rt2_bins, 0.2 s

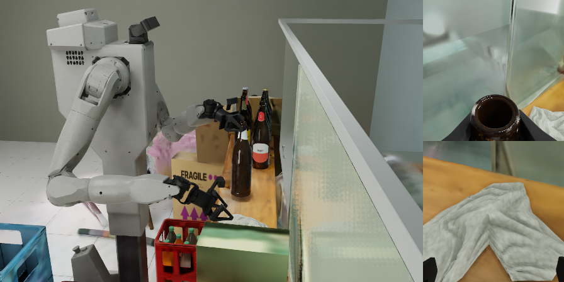R 500 -379 91, 80 25 -54, 30 -95 -1, 89. L 544 -90 318, 75 -62 -21, -64 -77 1, 31. Camera 594 -1748 867, -10 93 -34, 99 11 0

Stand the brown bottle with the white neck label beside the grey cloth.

0 128 128 128 128 128 128 0 133 108 127 128 127 128 255
